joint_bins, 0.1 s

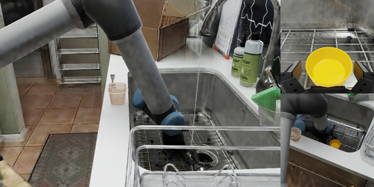R joints -204 -24 89 -121 -146 129, 485 -295 62, -62 -62 -47, -71 71 0, 80. Camera -108 -659 648, 68 61 -40, 66 -75 0

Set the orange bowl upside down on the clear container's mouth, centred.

128 128 128 127 128 127 241
